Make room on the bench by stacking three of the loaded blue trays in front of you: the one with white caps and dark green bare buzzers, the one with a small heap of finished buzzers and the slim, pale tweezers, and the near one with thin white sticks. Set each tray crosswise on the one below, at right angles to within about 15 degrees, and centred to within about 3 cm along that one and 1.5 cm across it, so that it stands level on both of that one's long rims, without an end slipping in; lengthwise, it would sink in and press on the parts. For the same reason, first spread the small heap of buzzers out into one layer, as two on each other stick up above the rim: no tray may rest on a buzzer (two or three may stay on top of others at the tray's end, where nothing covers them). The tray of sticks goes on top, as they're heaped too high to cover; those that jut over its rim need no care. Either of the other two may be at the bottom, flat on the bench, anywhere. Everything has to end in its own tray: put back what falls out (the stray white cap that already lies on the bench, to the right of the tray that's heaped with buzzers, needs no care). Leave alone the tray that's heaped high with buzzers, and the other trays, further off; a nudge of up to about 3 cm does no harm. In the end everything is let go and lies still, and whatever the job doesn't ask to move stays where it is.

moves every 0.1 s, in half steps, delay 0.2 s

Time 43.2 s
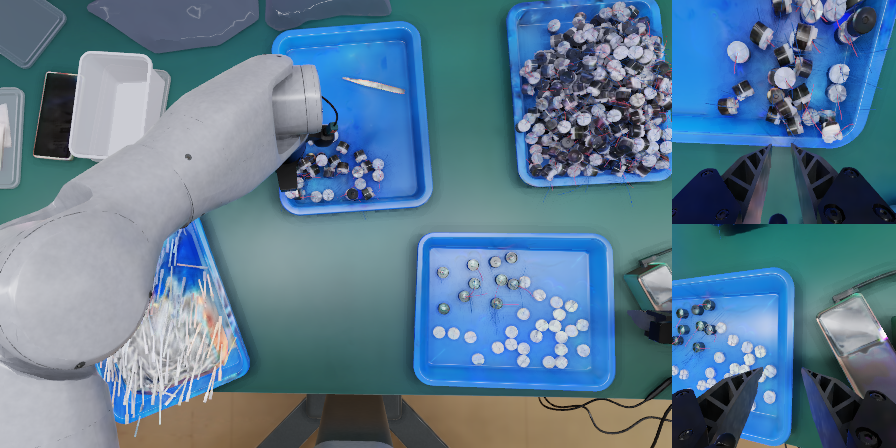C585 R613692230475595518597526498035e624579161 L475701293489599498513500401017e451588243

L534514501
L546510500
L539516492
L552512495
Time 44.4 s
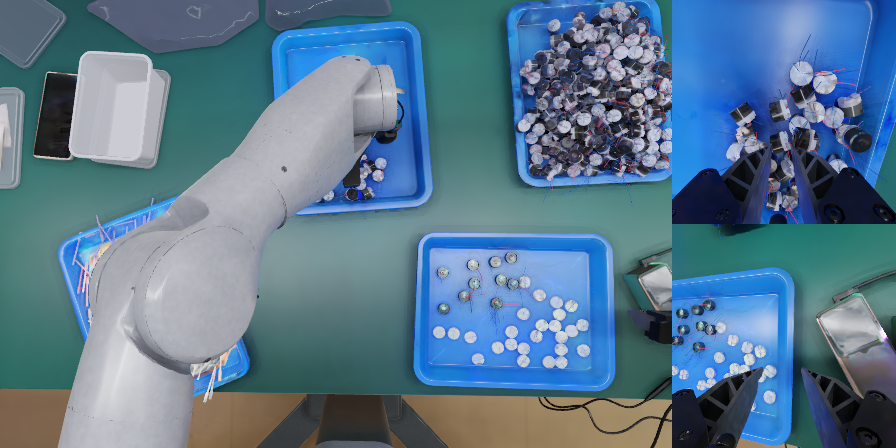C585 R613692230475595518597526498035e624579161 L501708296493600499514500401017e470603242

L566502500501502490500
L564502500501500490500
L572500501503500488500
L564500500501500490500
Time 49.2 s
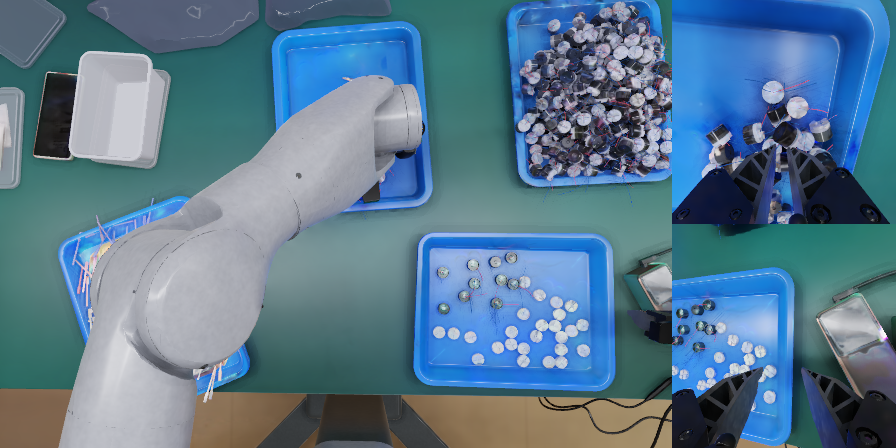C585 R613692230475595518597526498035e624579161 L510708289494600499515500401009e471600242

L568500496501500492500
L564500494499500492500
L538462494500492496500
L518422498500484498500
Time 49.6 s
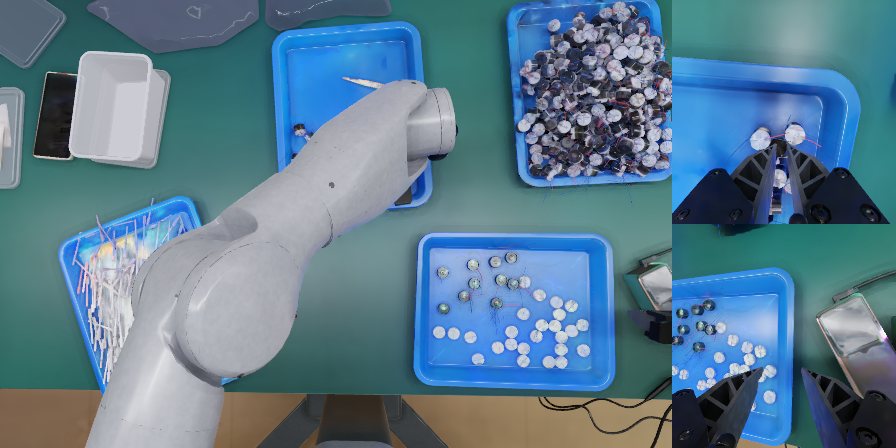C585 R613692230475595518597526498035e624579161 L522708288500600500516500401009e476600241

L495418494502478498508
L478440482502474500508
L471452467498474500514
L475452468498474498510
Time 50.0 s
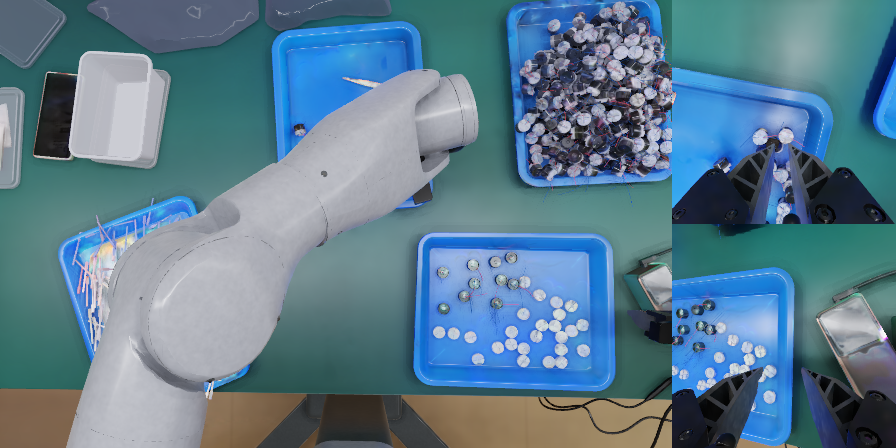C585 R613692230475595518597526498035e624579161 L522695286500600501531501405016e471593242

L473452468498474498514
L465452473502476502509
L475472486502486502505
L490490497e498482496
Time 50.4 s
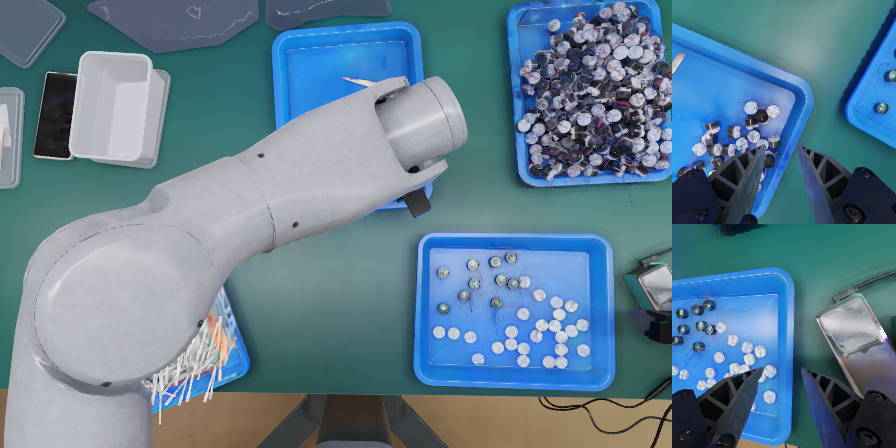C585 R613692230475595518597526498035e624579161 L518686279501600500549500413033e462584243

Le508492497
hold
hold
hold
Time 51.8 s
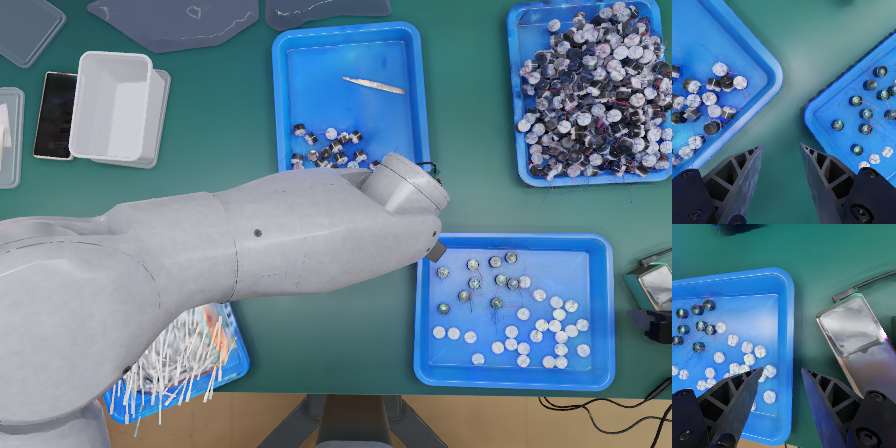C585 R613692230475595518597526498035e624579161 L523688259513599504582491443033e455575241

L516508436501466488500e457546510
L522508430497466486500
L522508432497466488500
L512506457497480494500e474554504
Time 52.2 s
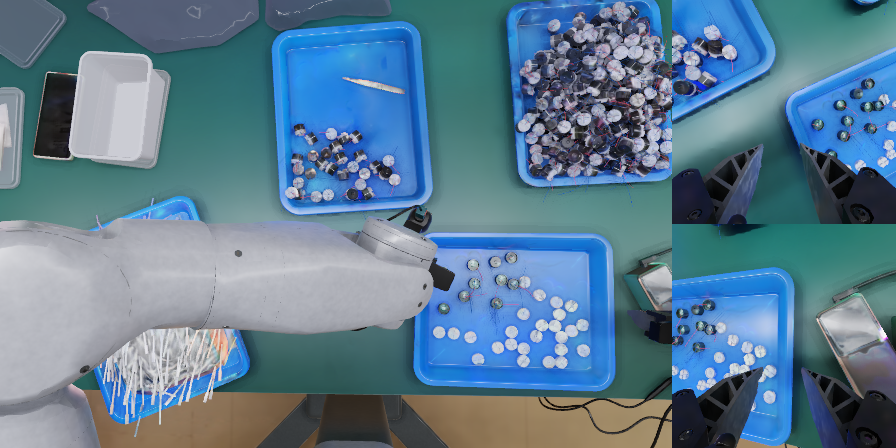C585 R613692230475595518597526498035e624579161 L527689248520598510593484466033e450580242

L508506461497484494500e468566505
L514506460497478490500
L514506455497480492500
L508504473500488496500e486548499
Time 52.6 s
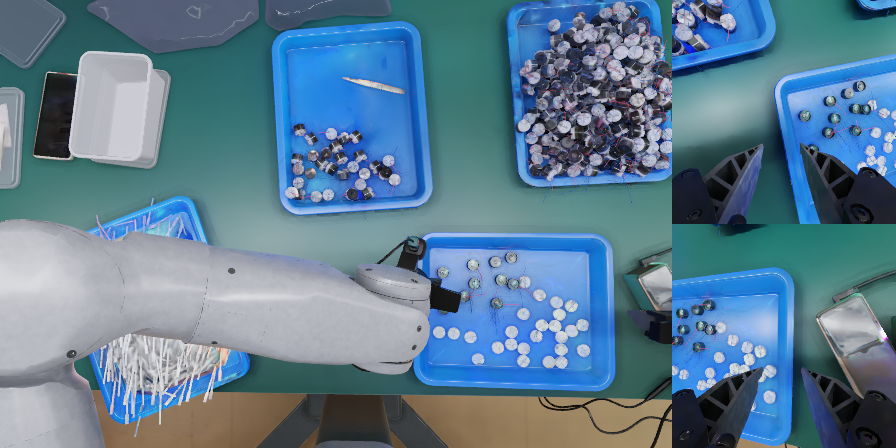C585 R613692230475595518597526498035e624579161 L529690240523596513596479481033e446589243

L506502477500492498500e482554498
L508504477498488496500
L508502477497490494500
L504502482498492496500
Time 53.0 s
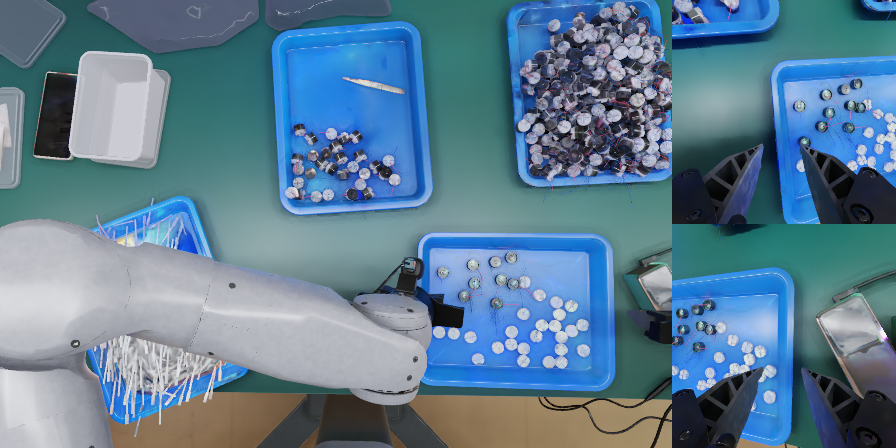C585 R613692230475595518597526498035e624579161 L530691236524596515597478489033e444596243

L504502484500492498500e491536495
L505502486500490498500e493540495
L506502479498490496500
L505500487500494496500
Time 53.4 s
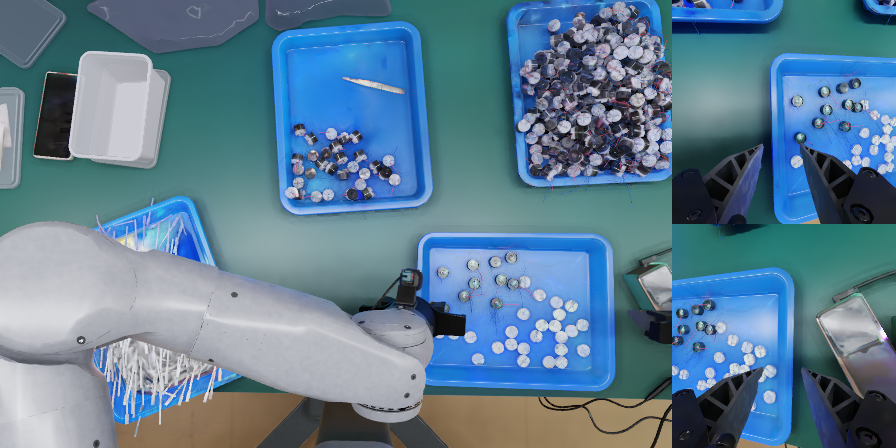C585 R613692230475595518597526498035e624579161 L531692232525595516597475496033e444601242

L503500494
hold
hold
hold
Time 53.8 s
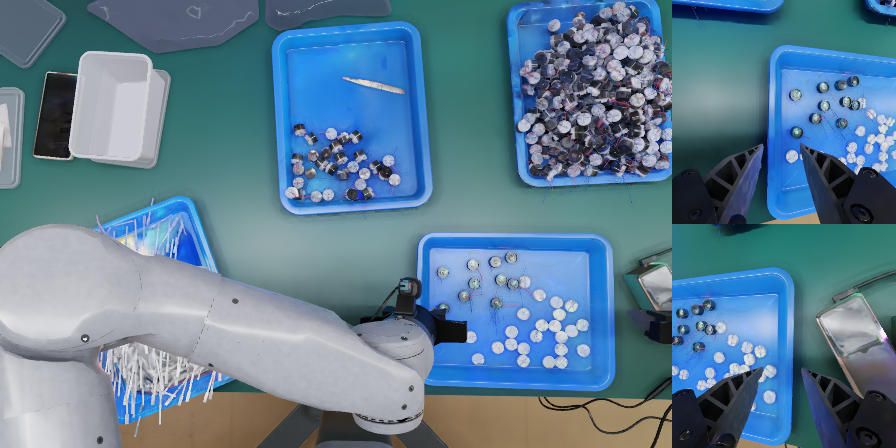C585 R613692230475595518597526498035e624579161 L532692230526595517596474499033e444604242

R498512498500500500494 L500512502500500500496
R496524498500500500494 L502524502
R494532497 L500532500
R494532497 L500532500
R496522496 L500522500e502522496
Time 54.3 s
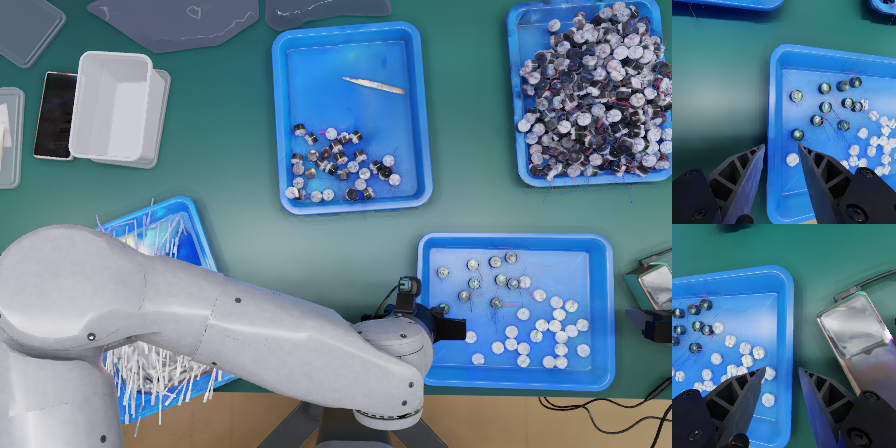C585 R613696231475595518597525498029e624580162 L532695231527595517596473499030e444606242

R498520496 L500520500e502522496
R498522498 L502522500
R496524498 L500524502
R496522498 L500522500
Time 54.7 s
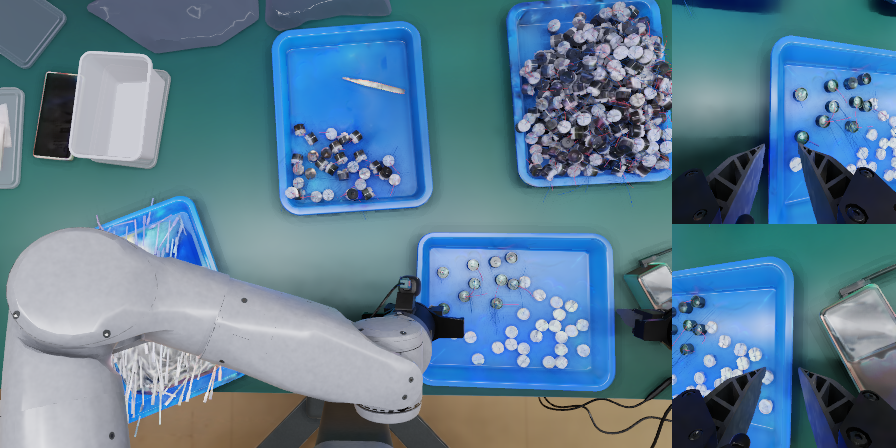C585 R612699230475595518597526498029e625582164 L533699231526595517596473499030e444609241

R498520498 L500520500
R498518496 L502518500
R498516496 L502516500
R498516498 L502514500
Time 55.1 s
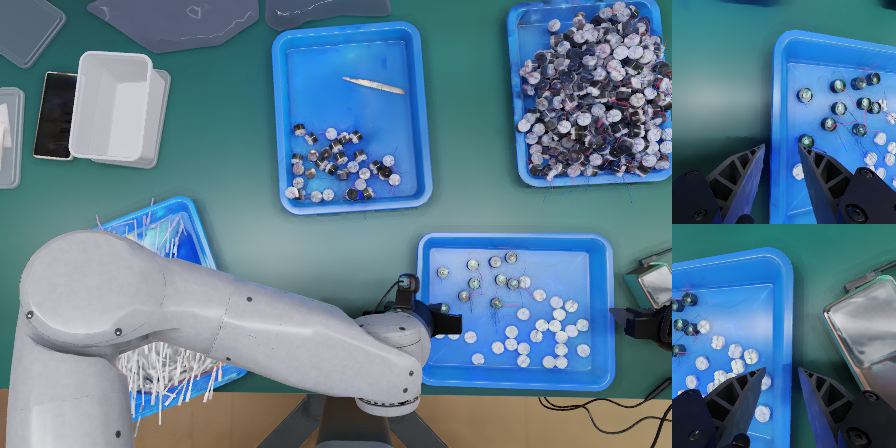C585 R611704230475595518597526498029e625585166 L533703232526595517596473499030e445611241

R498514498 L502514500
R498512498 L502514498
R498512498 L502512498
R498510498 L502510498
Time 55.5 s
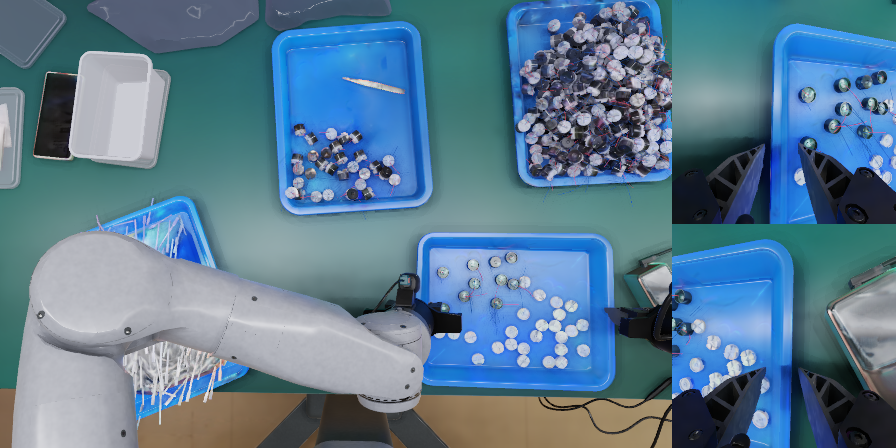C585 R611706230475595518597526498029e625586167 L533706232526595517596473499030e446613240

R498508498 L502508500
R500508498 L502508500
R500510498 L502508500
R500510498 L502508498
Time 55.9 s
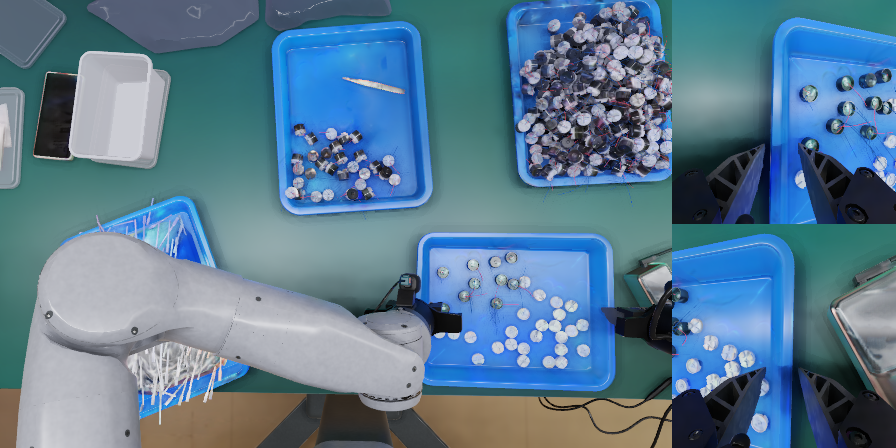C585 R610707230475595518597526498029e625587168 L534707232526595517596473499030e447614240

R498510498 L502510498
R498510498 L502510500
R498510498 L500510500
R498508498 L502508500e500514496
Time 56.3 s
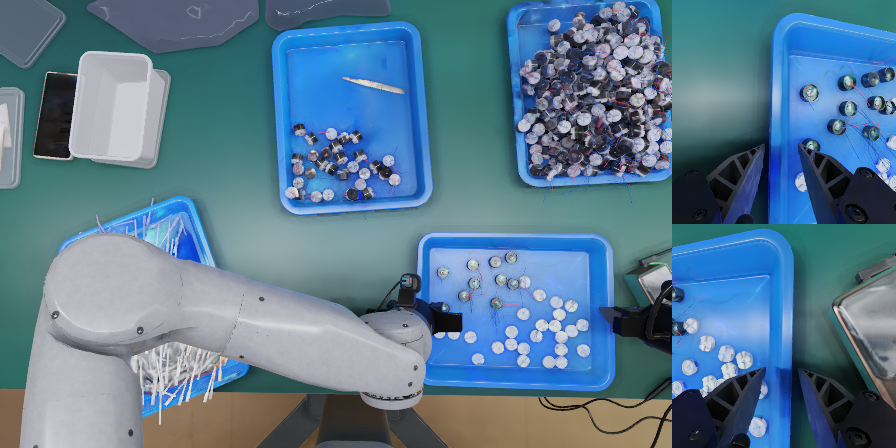C585 R610709230475595518597526498029e626588168 L534709232526595517596473499030e447615240

R498508498 L502508498e500514496
R498508498 L502508498
R500506498500502500471 L500504500500500500470
R500504498500502500471 L500502500500500500470
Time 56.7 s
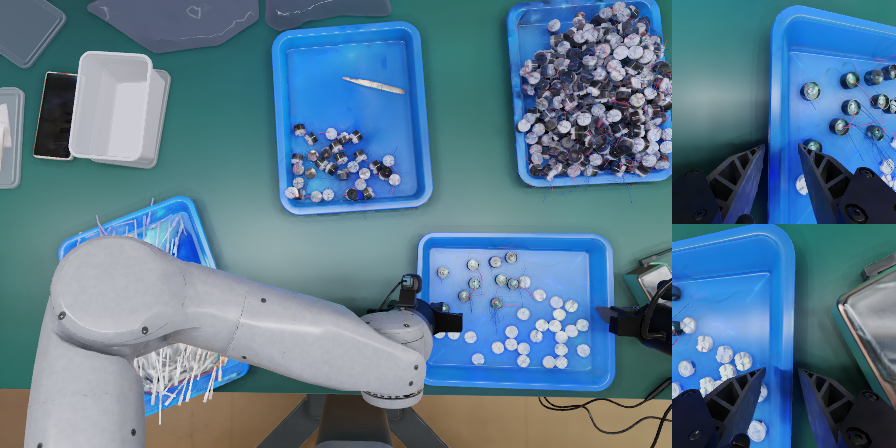C585 R610710230475595518597526498029e626589169 L534710231526595517596474499030e448616239

R500502498500500500484 L500502500500500502484
R500502498500500500485 L500500500500502500489
R500502498500500500485 L500500500500502500489
L500500500500500500489
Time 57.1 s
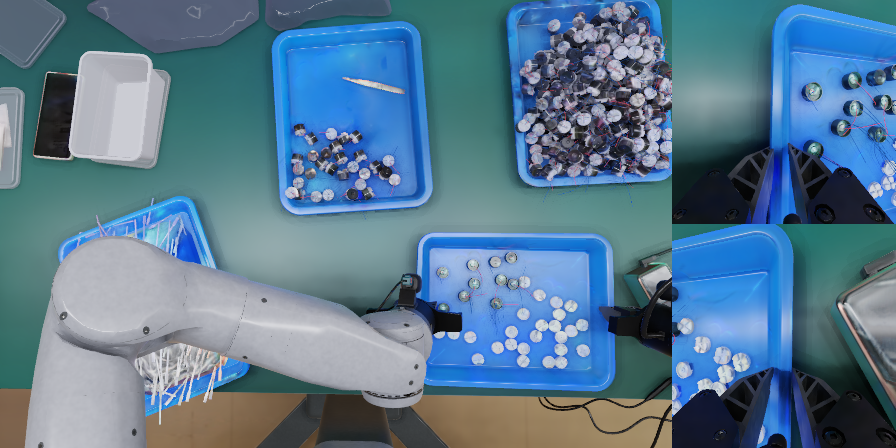C585 R610711230475595518597525498015e626589169 L534710231526595517597474498011e448617239

hold
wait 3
R492476501 L494476503
R486452505 L489452507
R474434519 L474434521
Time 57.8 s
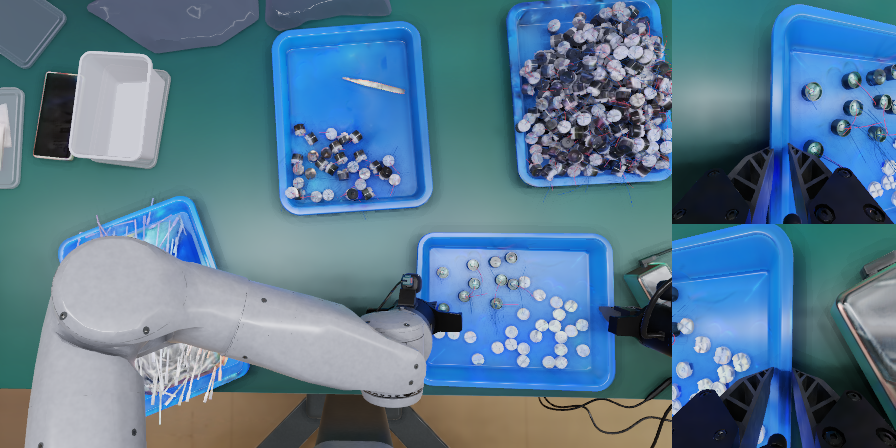C585 R609710230475595518597526497015e626588168 L534709231526595516597474498012e446615240

R462430526 L462432528
R464452523 L464452525
R472474521 L472476521e459492490
R473488515 L473488515e465502489
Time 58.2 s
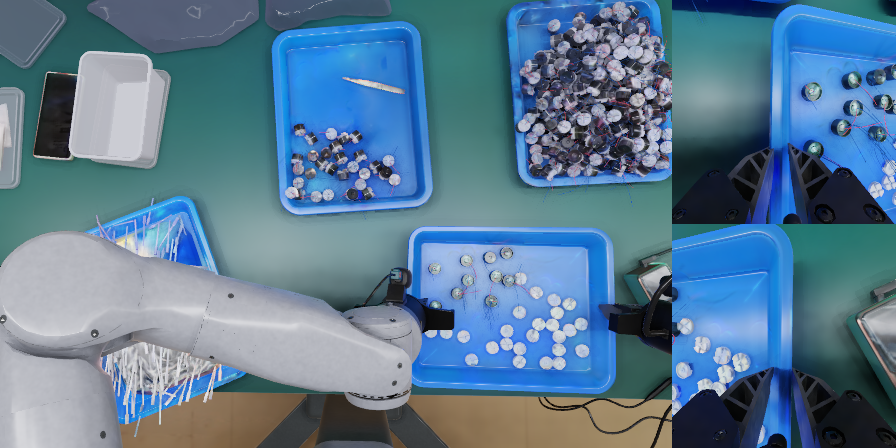C585 R603698233475595518597525497015e625584165 L528698235526595517597474498012e439609240

R473488517 L473490515
R473488517 L473490515
R474488519502498500490 L473490517
R479492514 L479492512
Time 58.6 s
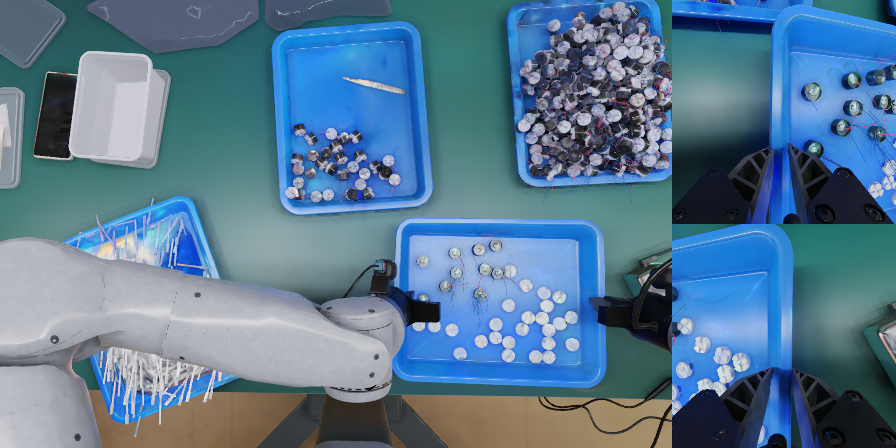C585 R599697235476595518597525497015e625584165 L523696237526595517597474498012e433608238

R477494514 L479494512
R475496514500498500490 L475496512
R472496519 L473496515500498500490
R472496519 L473498515
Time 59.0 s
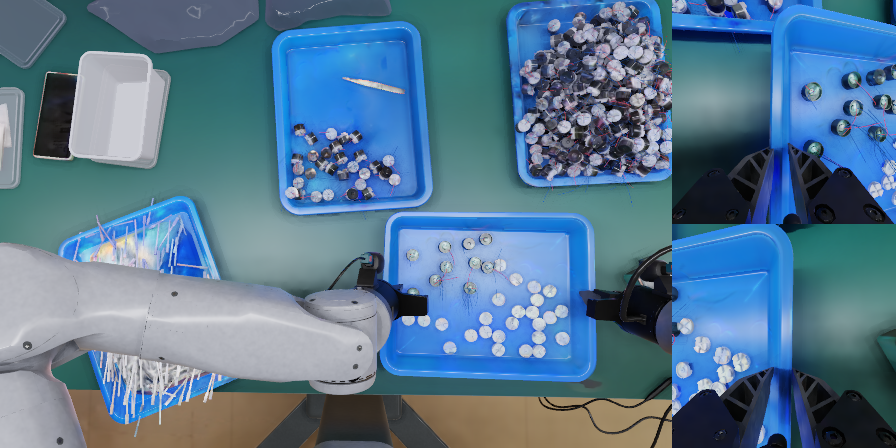C585 R594696238475595518597525498015e625586167 L518695239526595517597474498011e428606237

R471494517 L471498515
R469494517500496502490 L471496515e468502483
R470494519 L471496515500498500490e468502483
R473496517 L475498512
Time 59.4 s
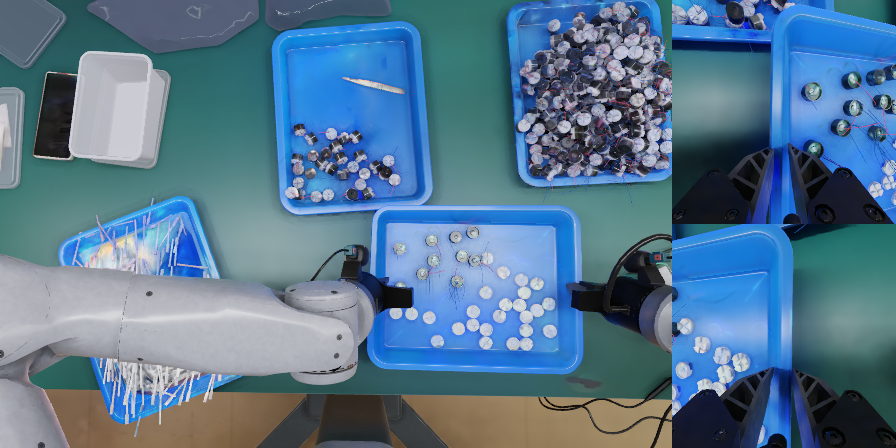C585 R589695241475595518597525498015e626588169 L514695241526595517597474499011e424604235

R475496516 L475498514
R474496519 L473498517
R472496521 L473496517
R472496521 L473496517500496500490
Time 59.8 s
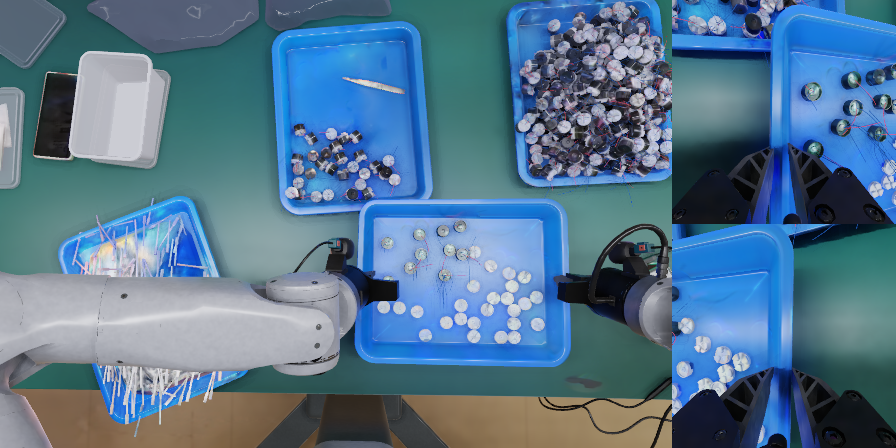C585 R584695244475595517597526499015e626591172 L509695244526595517597474499011e418604232

R472494521 L473498517
R472494519 L471498517
R472494521502496500490 L471498517
R474494519 L475498516
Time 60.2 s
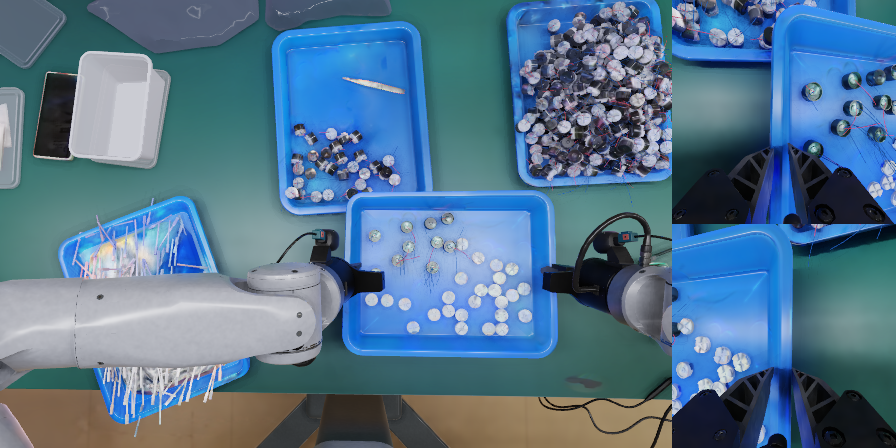C585 R580695247475595517597526499015e626594174 L504694246526595517596474501011e415603230

R476496520 L476498518
R476496522 L476498520
R476496524 L476498522e482504484
R476496524 L476498524e483506486
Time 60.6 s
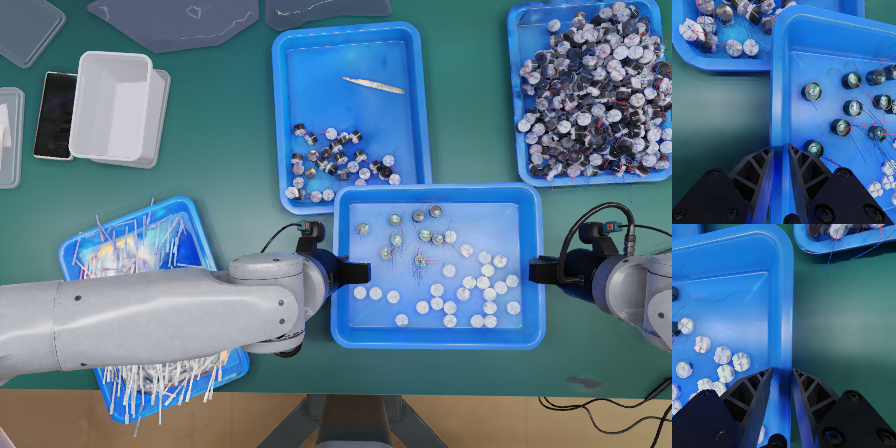C585 R575694250475595517597526500015e626597178 L500694249526595517596474501011e411601227

R476496526 L478498522
R476496526 L478498522502496500490
R476496526 L476498524
R478496524 L478498522
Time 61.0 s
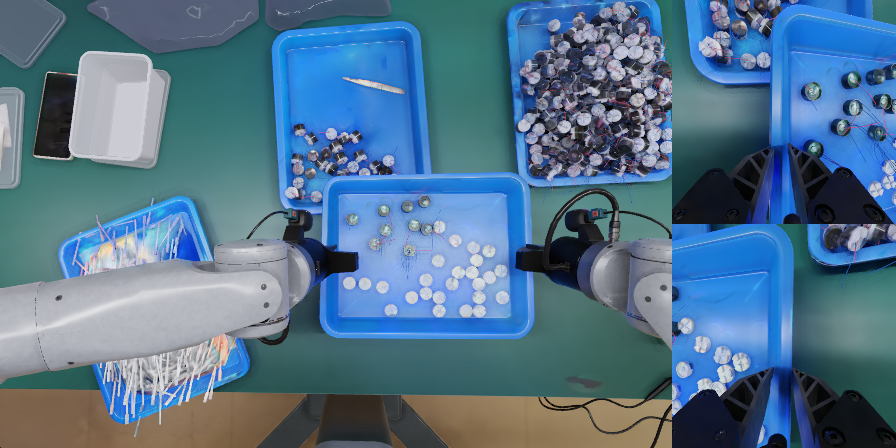C585 R570694255475595517597525500015e625602182 L495694253526595517597474501011e408601224

R478496526500498500490 L480498524
R480496528 L482498526
R481496530502496502490 L482498528
R480496528 L482498526
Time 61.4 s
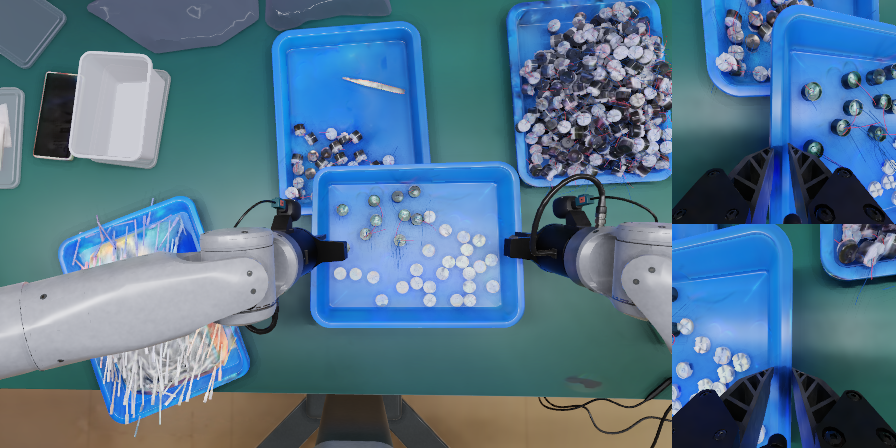C585 R567694259475595516597525500015e623605186 L491694258526595517596474501011e407601223

R480496528 L480498526
R480496528 L480498528500496500490
R481494530 L482498528
R483494530 L482496528
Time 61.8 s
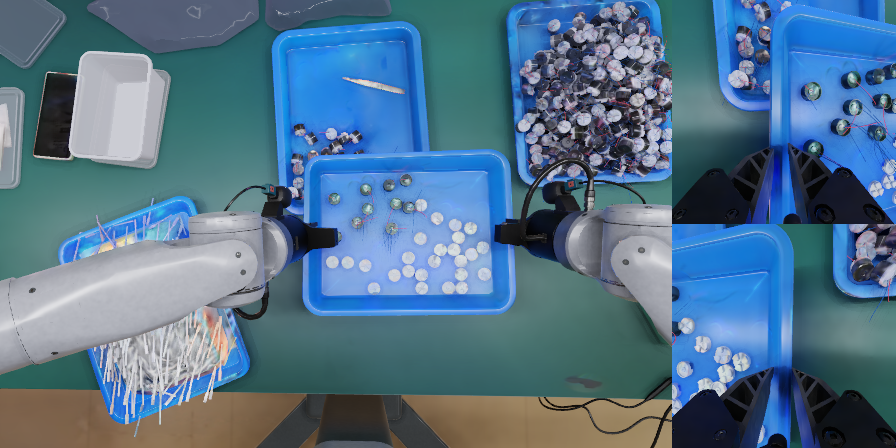C585 R564694264474595517597526502015e622608191 L488694262525595517596474502011e406600222

R483496530 L484496528
R485496532 L487498529
R487496531 L487498529e500508498
R487496533502498500490 L487498531e500510498
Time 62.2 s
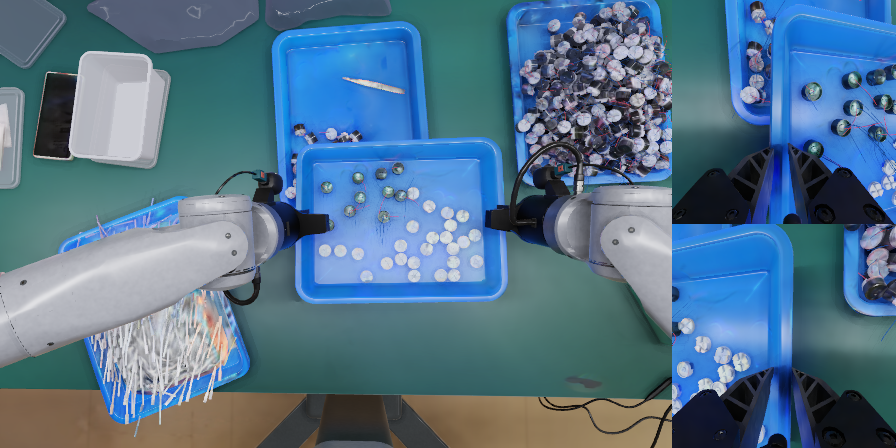C585 R561694269474595516597526502015e620611195 L485694267525595517596474503011e406600222

R487496531e487500531 L489500529
R487496531e487498531 L489500529
R487496531 L489498529502498500490
R487496531 L488498527
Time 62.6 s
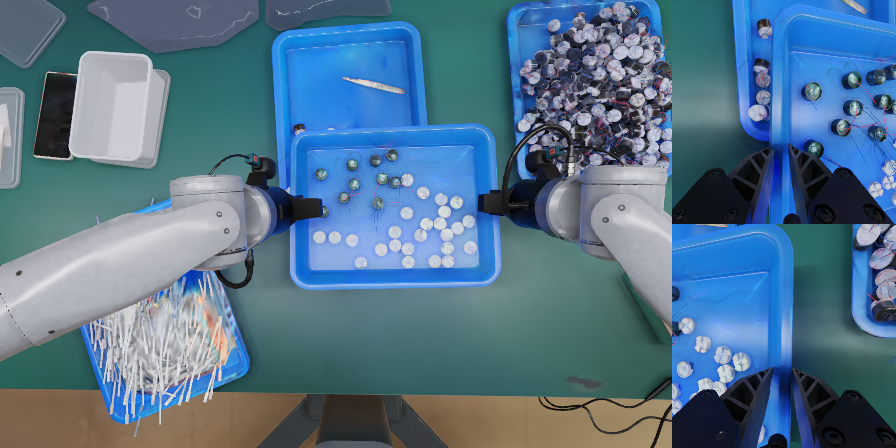C585 R559694275474595517597526503015e617613200 L483694272525595517596474503011e406601222

R487498529 L488498527
R487498529500498500490 L488498527
R487496531 L489498529
R487496531e485494530 L489498529500498500490
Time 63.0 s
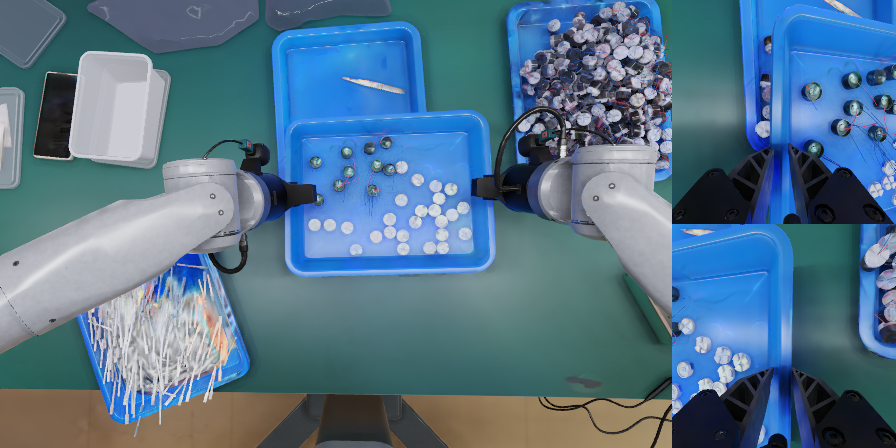C585 R556694280474595517597526503015e614613205 L481694277525595518596474504011e407601223

R487498531e485490530 L489498529
R487496533 L489498531
R487496533502498500490 L489498531
R489496529 L491498529
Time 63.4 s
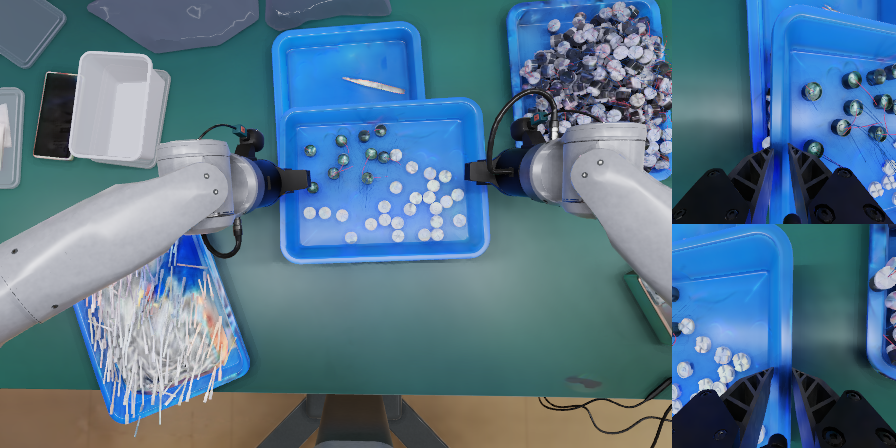C585 R555695285474595516597525503015e612613210 L479695281525595518596474504011e408601224

R489498529 L490498527
R487498529 L488498527502498502490e504510504
R487496531e481486530 L489498529e504512502
R487496531500498500490e481482532 L489500529
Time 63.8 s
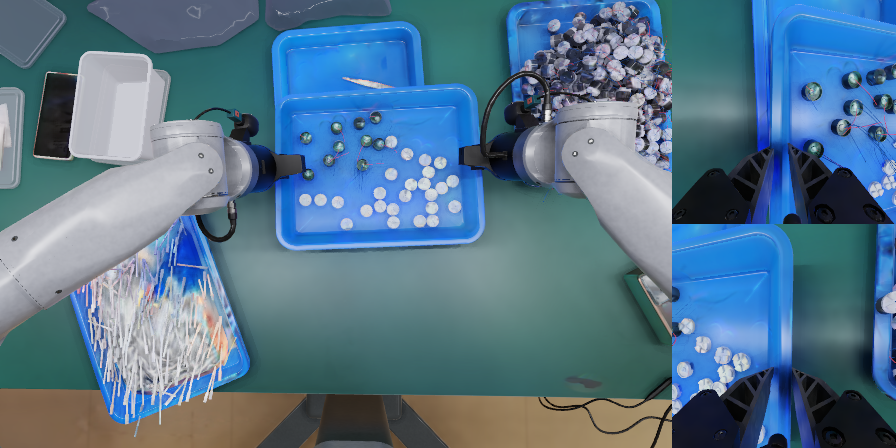C585 R552695291474595516597525504015e608614215 L477694287525595518596474505011e409601226

R487494533 L489498529
R487496531 L489498529
R487498529 L489500529
R486498527500498502490 L488500527500498500490
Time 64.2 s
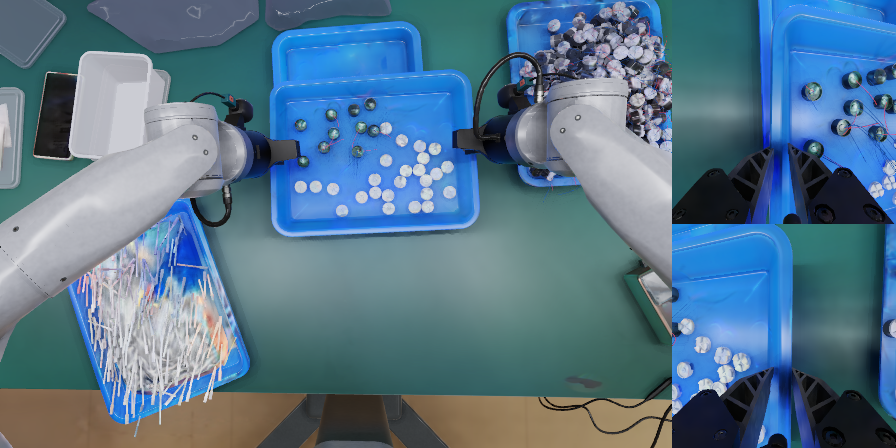C585 R551695296474595516597525504015e604612220 L475695292525595519596474505012e411602227

R486498527e476484526 L488500527
R487498529e475480528 L488500527
R487496533 L489500529
R487496531 L489500529
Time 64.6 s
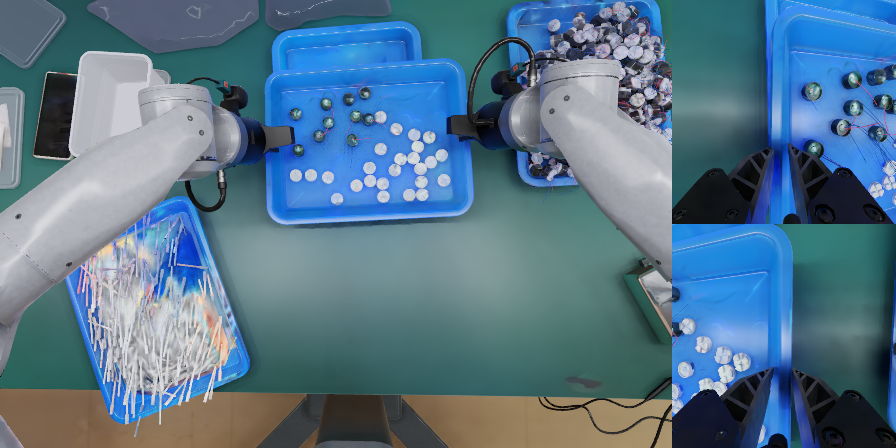C585 R548695302473595516596526505015e599612224 L473695297524595518596474506012e413603229

R487500529502498500490 L489502529
R487500529 L489502529
R486500527e466482527 L488502527
R488498527e466478527 L490502525
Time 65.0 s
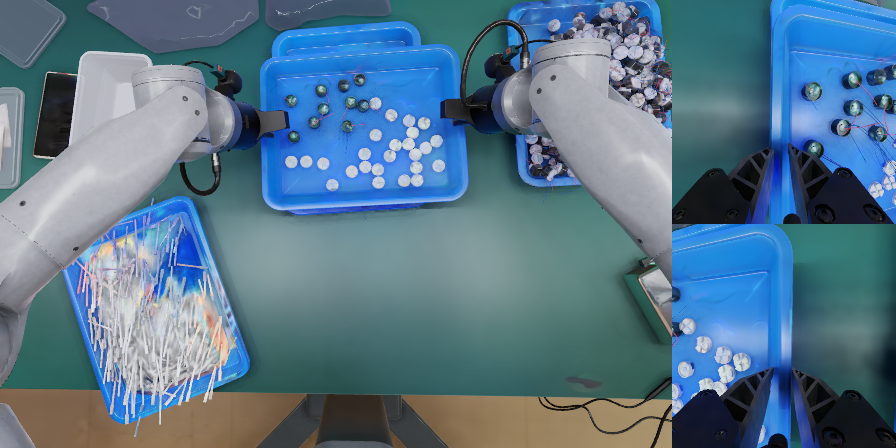C585 R546696308473595516596526505015e594610229 L471695303525595519596474506012e416603230

R494494519 L495500514
R492500517 L495502513
R492504517 L495508514
R492506517 L494508517
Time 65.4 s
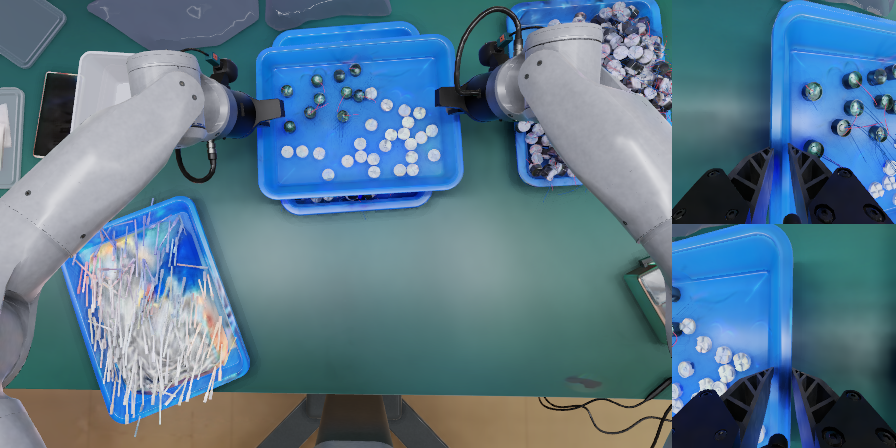C585 R545696312473595516596526506015e589609232 L469696307524595519596474506012e418604232

R491506515e471490517 L495508514
R491506513e471486517 L495508513
R493502515 L497506512
R493502513 L495504511
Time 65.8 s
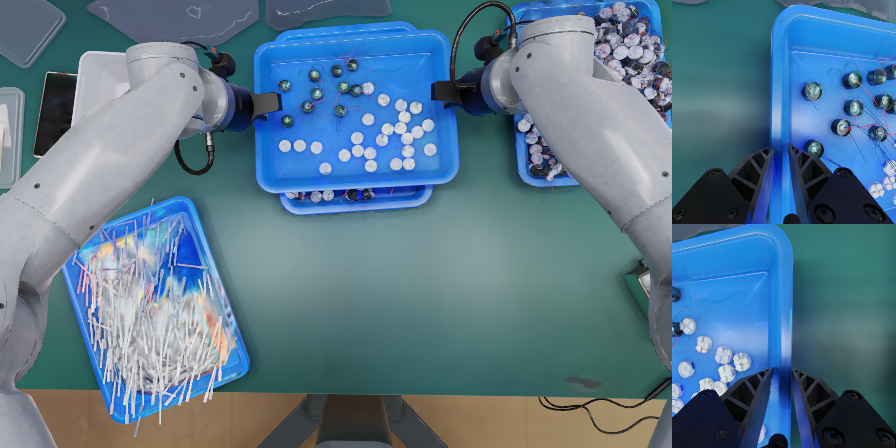C585 R544698314473595516596527505015e586609234 L468697309524595519596474506012e420605233

R493502511 L495506509
R495502507 L498504504
R494504505e483492510 L498506504
R494506505e481490510 L498508504
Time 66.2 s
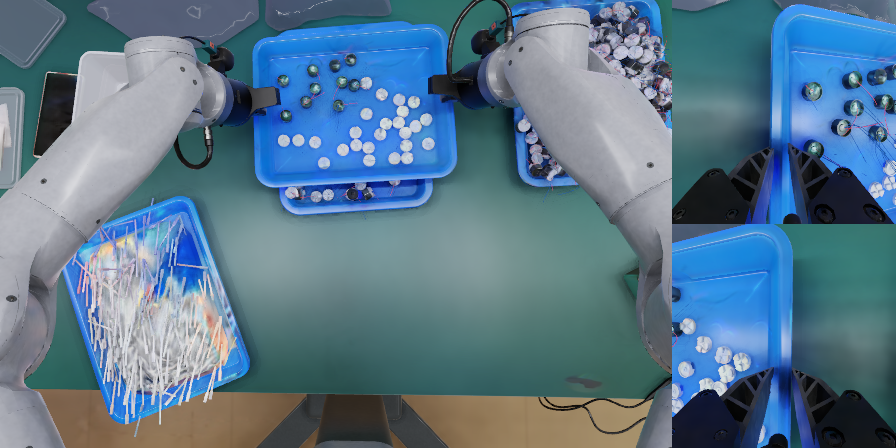C585 R543698317473595516596526505015e582608236 L467698312525595519596474506012e422606234

R497504506 L498508504
R495502507 L498506504
R494504505 L498506502e507492505
R496506502 L498508500e509490505
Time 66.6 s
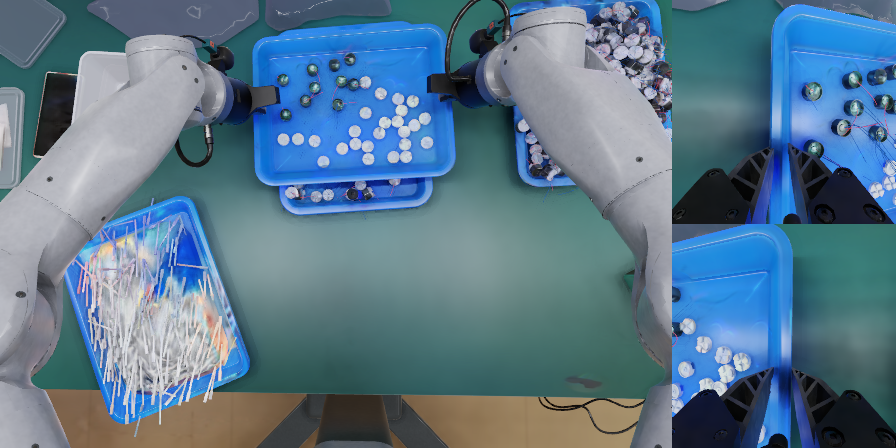C585 R543699317473595516596526505015e580607237 L467699312525595519596474506012e424607234

R496506502 L498506502
R496506502e483494508 L498506502
R496506502e483492508 L498508502
R496504504 L500508502
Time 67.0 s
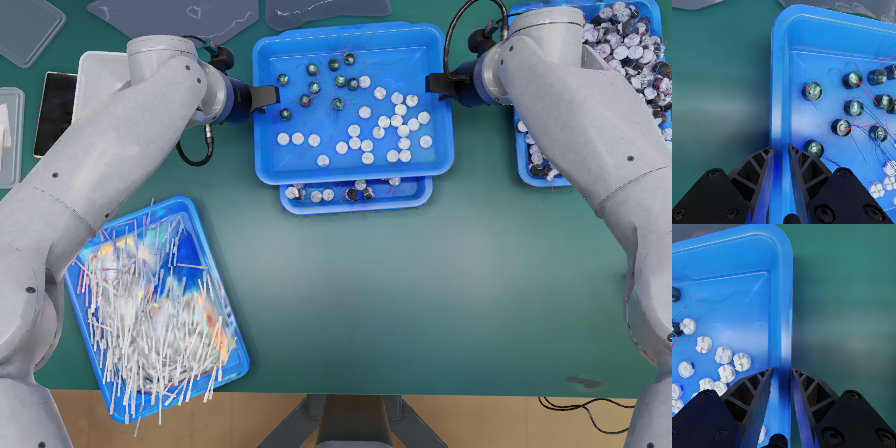C585 R542701318473595516596526505015e578608238 L467701313524595519596474506012e425606235

R496504504 L500506502
R496506502 L500508500
R496504500 L500506500
hold
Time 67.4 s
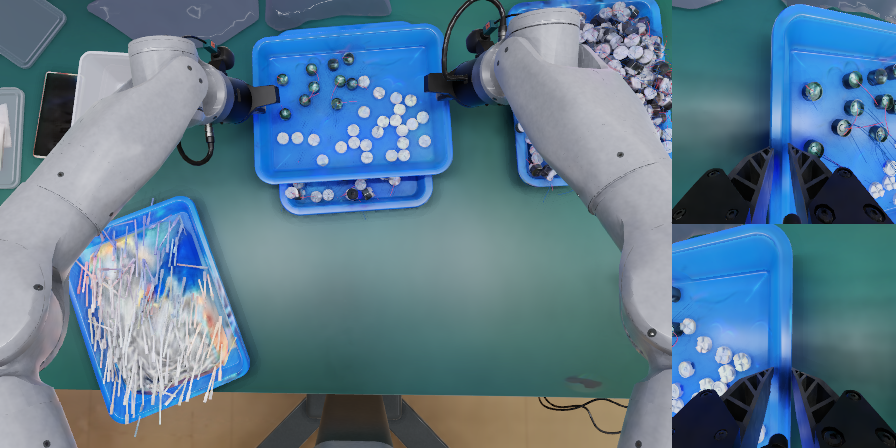C585 R542702319473595516596526506015e576607239 L467702314524595519596474506012e426607236

hold
hold
R498500500500498500514 L502500498500498500518
R498500500500498500514 L502500498500498500518
R498500498498500500512 L500500500500500498514
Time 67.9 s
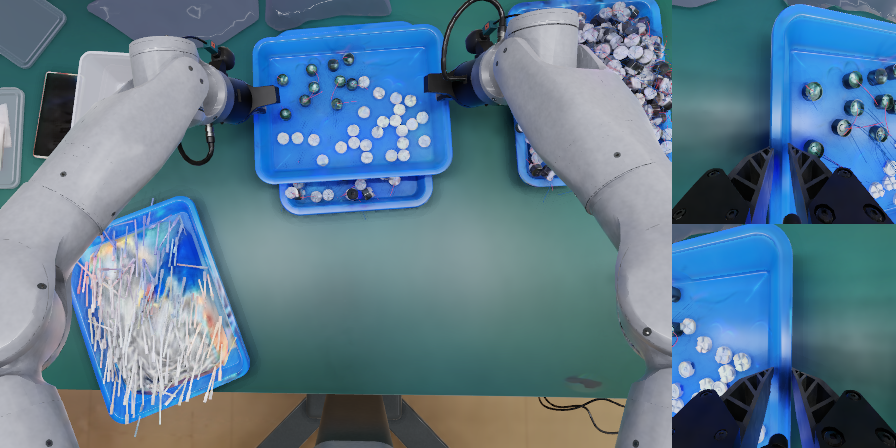C585 R542702319473595516596526506016e575608239 L467703313524595519596474507014e426607236

L496500502
hold
hold
hold
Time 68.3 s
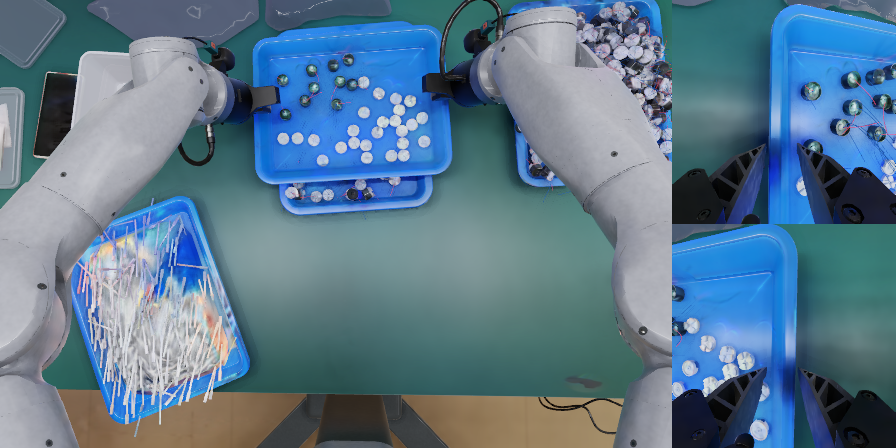C585 R542702319473595516596526506027e575608239 L467703313525595519596474506028e426607235

R507468493 L489464489
R511434485 L478428478
R486420475502500500506 L458418462502498500506
R456428462502500502506 L448434441502498500506
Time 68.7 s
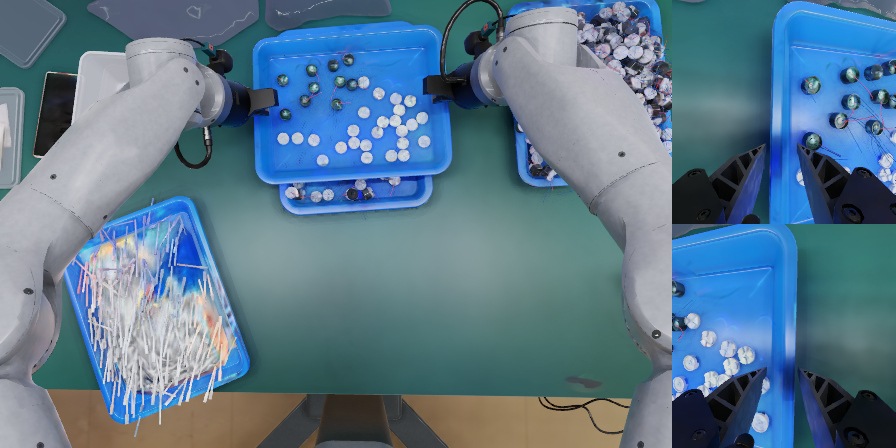C585 R542697316474595515597525506028e579604238 L465697311524595518596474507028e420604233

R450456462 L457464448
R470478477502496502500 L473486468
R478492484e504478500 L482498476500498500500
R476494484e500478500 L480498478
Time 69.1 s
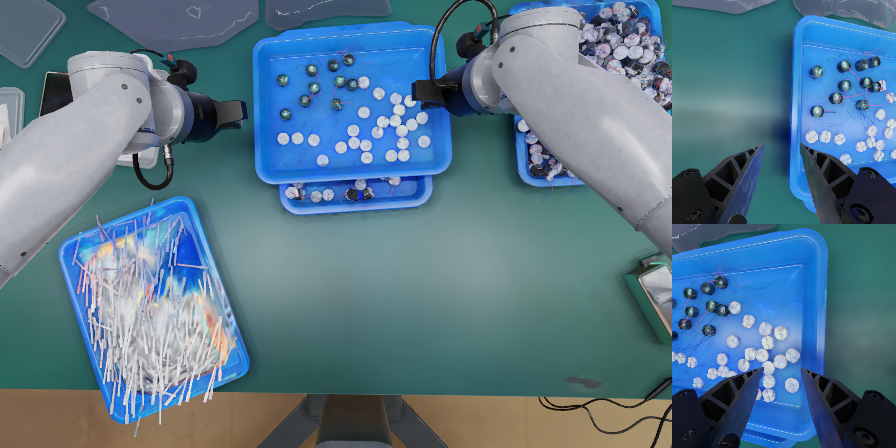C585 R535689310473595515596526507033e586596236 L457688302525595519596473508033e408597225

R478492484502496498500 L482498476500498500500
R476494482 L482498478500498502500
R476494482 L480498476500498502500
R483496486 L484496481
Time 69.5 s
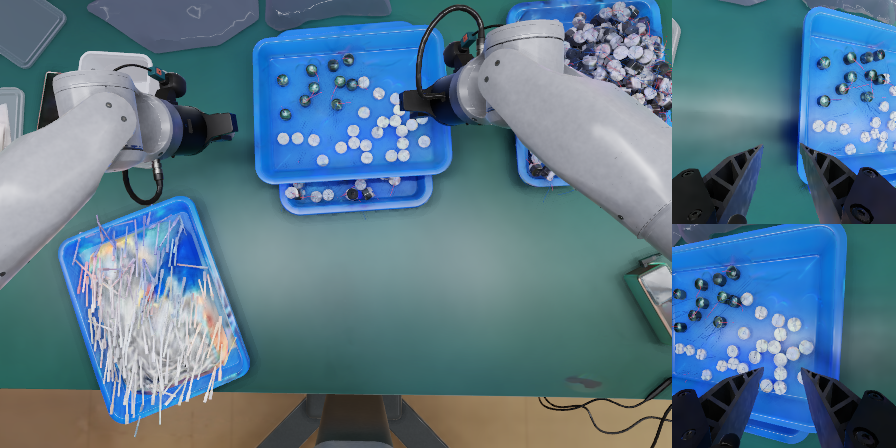C585 R530688306473595515596526509033e586594236 L454688297524595520596474510033e404596221

R483496486502498502500 L482498482502498500500
R480496484 L482498480
R478494482500498500500 L480500476500496500500
R476494484 L482498478
